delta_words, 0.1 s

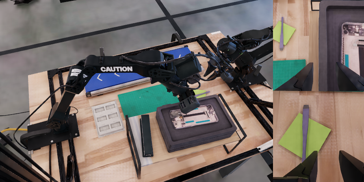R 351 799 686, -54 82 -17, -31 -1 95, 22. L 194 638 457, 59 79 15, 24 1 -97, 23. Camera 894, 0 80 60, 100 0 0

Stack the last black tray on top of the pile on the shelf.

R right 0 open 1 L left 2 up 1 away 2 tipaway 0 open 1
